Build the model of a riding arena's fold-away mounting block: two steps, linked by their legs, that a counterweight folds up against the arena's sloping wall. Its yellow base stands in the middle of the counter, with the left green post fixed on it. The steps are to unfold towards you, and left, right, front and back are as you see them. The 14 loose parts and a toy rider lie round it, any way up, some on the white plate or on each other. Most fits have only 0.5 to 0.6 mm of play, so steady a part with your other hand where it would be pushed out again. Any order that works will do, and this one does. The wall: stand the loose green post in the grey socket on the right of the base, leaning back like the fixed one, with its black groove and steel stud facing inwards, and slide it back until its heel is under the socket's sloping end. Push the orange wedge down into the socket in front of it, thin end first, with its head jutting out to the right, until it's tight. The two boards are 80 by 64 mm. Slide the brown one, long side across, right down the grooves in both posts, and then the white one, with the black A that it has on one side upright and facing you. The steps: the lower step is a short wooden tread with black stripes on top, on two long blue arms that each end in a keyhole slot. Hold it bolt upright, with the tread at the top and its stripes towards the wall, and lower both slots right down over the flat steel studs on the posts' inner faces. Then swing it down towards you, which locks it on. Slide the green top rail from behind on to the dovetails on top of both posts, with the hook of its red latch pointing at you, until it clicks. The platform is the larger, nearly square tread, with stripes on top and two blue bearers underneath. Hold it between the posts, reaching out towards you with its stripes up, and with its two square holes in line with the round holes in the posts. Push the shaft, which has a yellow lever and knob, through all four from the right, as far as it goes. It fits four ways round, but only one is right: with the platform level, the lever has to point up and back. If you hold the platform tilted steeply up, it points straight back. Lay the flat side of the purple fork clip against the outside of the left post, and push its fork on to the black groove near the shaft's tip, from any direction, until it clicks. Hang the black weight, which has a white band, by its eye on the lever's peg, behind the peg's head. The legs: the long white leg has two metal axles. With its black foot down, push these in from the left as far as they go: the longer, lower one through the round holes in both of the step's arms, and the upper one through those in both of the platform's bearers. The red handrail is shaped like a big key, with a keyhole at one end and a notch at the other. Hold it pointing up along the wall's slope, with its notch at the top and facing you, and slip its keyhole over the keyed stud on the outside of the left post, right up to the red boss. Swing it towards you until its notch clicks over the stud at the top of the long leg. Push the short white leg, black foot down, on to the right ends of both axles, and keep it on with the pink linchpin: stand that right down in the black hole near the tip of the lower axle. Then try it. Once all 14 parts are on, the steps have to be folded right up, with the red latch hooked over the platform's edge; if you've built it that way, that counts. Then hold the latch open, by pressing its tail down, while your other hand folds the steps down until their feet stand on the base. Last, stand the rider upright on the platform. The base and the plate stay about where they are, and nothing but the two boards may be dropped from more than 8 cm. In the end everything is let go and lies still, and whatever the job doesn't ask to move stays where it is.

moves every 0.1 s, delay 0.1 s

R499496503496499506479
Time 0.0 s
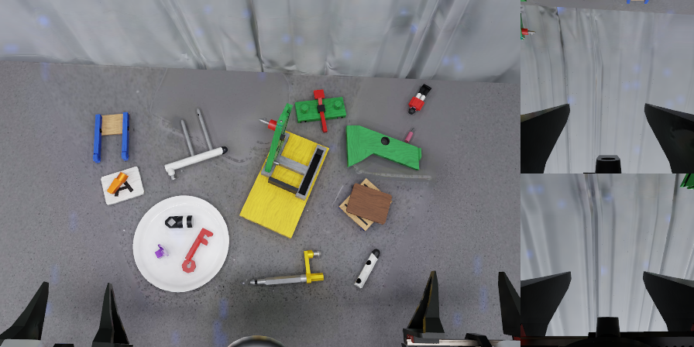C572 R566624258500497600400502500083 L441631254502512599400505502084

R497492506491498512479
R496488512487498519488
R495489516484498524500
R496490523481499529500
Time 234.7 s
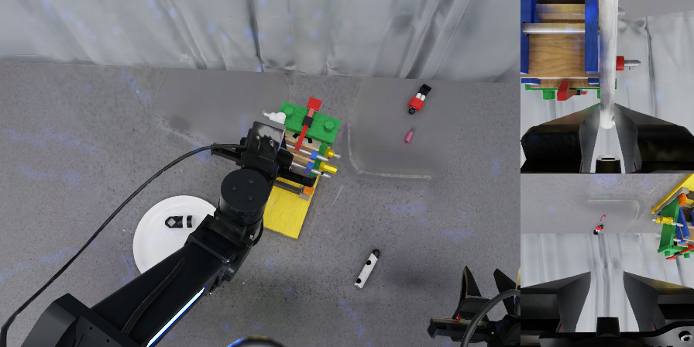C572 R570626259506559581400501507037 L508648320533527590406500534015

L505500498
L505501498
L505500498
L505500498
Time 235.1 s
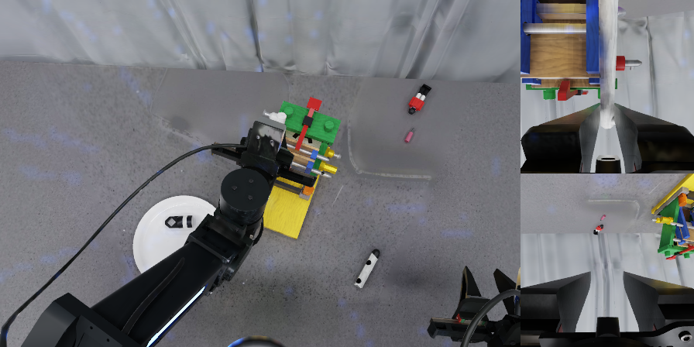C572 R570626259506559581400501507037 L508648320533528590406500535015

L505501498
L504500498
L504500498
L504500498
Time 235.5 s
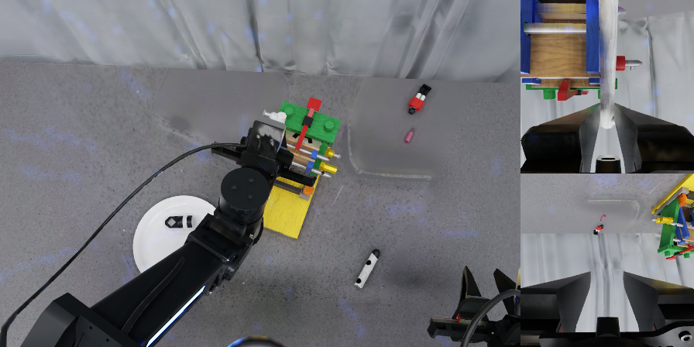C572 R570626259506559581400501507037 L508648320534528590406500535015

L500500500500500500490
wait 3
L500500500500500500520
L500500500500500500520
L499500500500499501515
L493500503501496502500
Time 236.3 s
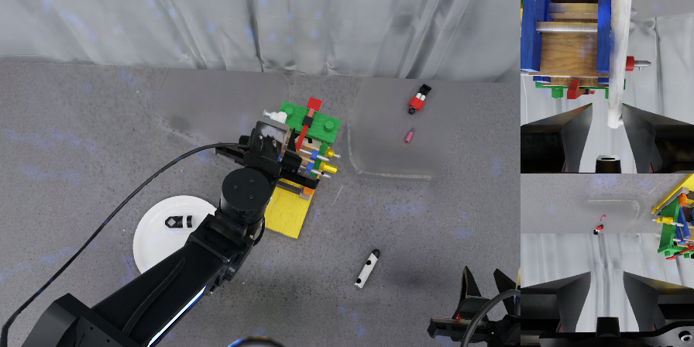C572 R570626259506559581400501507037 L511648319537528589408502538033

L492500503501496502500
L493500503501496501500
L493500503501497501500
L493500503500497501500
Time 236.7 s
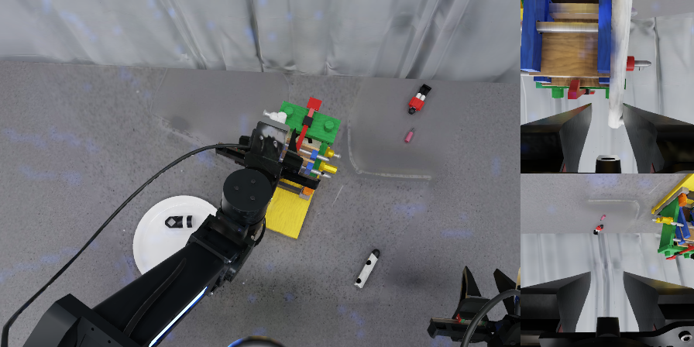C572 R570626259506559581400501507037 L510648319536528589407502537033

L494500503
L493499496
L493497491
L493495489
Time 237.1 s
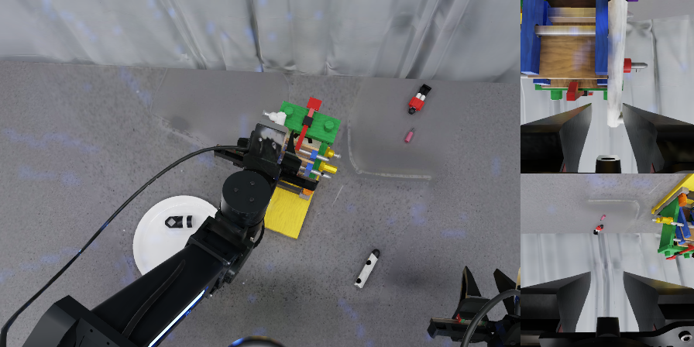C572 R570626259506559581400501507037 L509648317535529589407501536033

L495493492
L496494493
L495495494
L495495494
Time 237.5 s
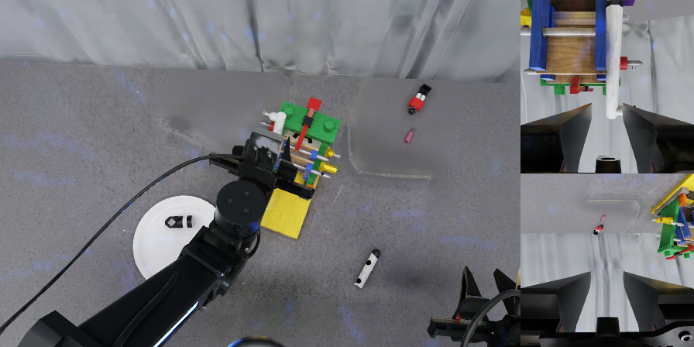C572 R570626259506559581400501507037 L508647314535529589407501536033

L496496494
L497496494
L497496497
L498496499
